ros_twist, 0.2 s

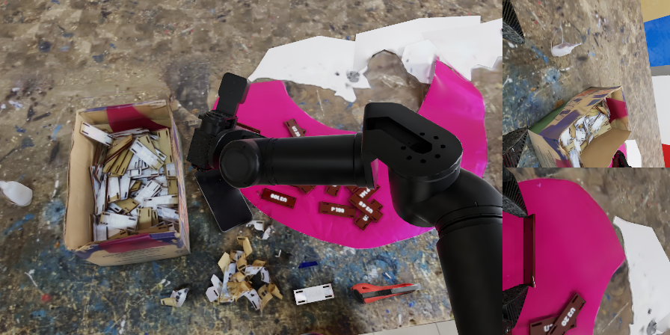R 594 -61 43, 54 -32 -78, -51 -86 0, 79. L 264 449 241, 75 -29 -59, -35 -94 2, 95. Camera 153 -17 757, 43 -6 -90, -14 -99 0

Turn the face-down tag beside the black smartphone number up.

right_twist: {linear: {x: 0.002, y: -0.003, z: -0.007}, angular: {x: -0.22, y: -0.49, z: 0.46}}
right_gripper: {position: 0.068}
left_twist: {linear: {x: 0.000, y: 0.000, z: 0.000}, angular: {x: 0.00, y: 0.00, z: 0.00}}
left_gripper: {position: 0.095}
